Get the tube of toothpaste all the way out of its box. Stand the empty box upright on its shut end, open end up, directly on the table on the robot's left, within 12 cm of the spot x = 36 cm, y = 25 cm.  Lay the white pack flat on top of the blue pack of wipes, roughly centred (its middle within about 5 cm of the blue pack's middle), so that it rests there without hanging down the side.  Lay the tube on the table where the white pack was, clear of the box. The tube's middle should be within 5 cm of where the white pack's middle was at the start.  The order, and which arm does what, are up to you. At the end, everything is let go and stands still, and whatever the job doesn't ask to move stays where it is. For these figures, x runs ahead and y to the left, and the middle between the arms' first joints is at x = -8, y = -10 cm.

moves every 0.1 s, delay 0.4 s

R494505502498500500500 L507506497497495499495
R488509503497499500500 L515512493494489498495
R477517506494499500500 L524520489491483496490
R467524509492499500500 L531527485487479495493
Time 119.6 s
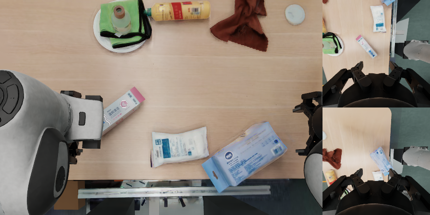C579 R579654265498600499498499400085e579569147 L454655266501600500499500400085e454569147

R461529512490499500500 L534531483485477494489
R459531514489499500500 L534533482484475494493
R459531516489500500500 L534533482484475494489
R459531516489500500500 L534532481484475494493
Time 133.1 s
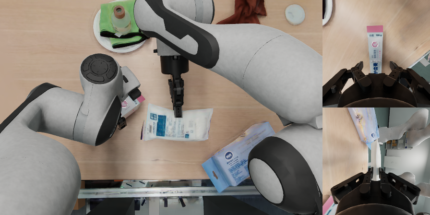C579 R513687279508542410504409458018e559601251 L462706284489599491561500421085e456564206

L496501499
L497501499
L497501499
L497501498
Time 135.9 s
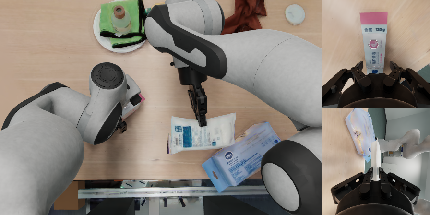C579 R531687272523537410508407464018e562596249 L460722282486598487562499421085e454569220

R553502477502486502490 L502503504502500499491
R545502480502488502490 L502501504
R547502479501488502490 L502501503503501499462
R548503479501487502490 L502501503503501499462
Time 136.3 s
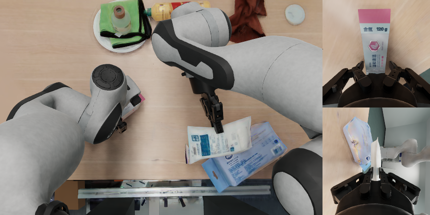C579 R543687268532535412511406467017e564591246 L459725283486598487562498422077e454571223

R550503479501486501490 L502501502502500499466
R545503480501487502490 L502501502502500499476
R538508483502489502490 L502501501502500499460
R530511487502492502490 L502501501502500499460
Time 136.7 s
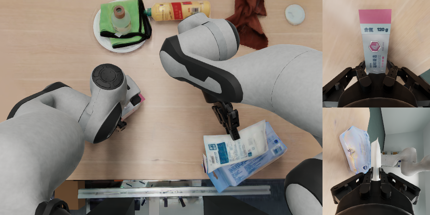C579 R554688263540534415514406469017e566587242 L459725283486598487562499422063e454571223

R525514490502493502490 L502501501502500499460
R520512493502494502490 L502501501
R517512496501495502490 L502501501
R514511498501496503490 L502501501
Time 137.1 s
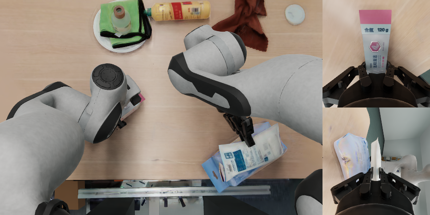C579 R564689259547533418516406471017e568583239 L459725283486598488562499421054e454571223

R512512499501496503490 L502501501
R511513499501496502490 L502501501
R511514499501496502490 L502501501
R511515500501496502490 L502501501
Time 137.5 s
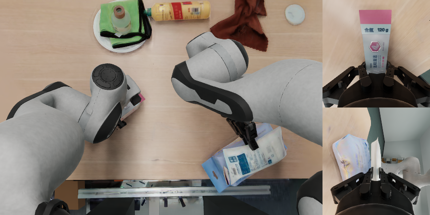C579 R566692257549533420516406471017e568583239 L459725283486598488562499421054e454571223

R510513500501496502490 L502501501
R510510500500496501490 L502501501
R510508500500496501490 L502501501
R510507500501496501490 L502501501
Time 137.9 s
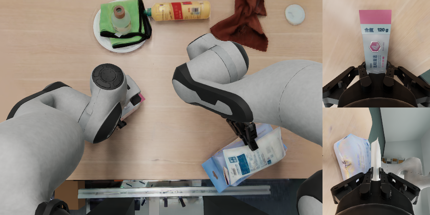C579 R567694257549534420517406470017e568583239 L459725283486598488562499421054e454571223

R510507501501496501490 L502501501
R510507501501496501490 L502501501
R510507501501496501490 L502501501
R510507501501496501490 L502501501
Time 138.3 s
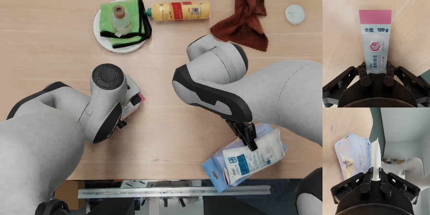C579 R567695257549534420517406471017e568584239 L459725283486598488562499421054e454571223

R510507501501496501490 L502501501
R509506501501497501490 L502501501
R506505501 L502501501
R503504501 L502501501
R501503501 L502501501
R500503501 L502501501
R500503501 L502501501
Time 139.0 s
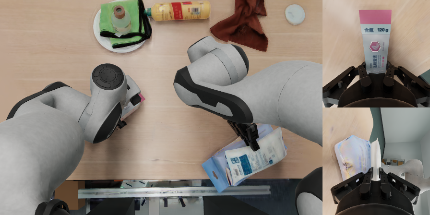C579 R569696257551534421518406472017e568584240 L459725283486598488562499421054e454571223

R500503501 L502501501
R500503501 L502501501
R500502501 L502501501
R501502501 L502501501
R501502501 L502501501
R501502501 L502501501
R501502501 L502501501
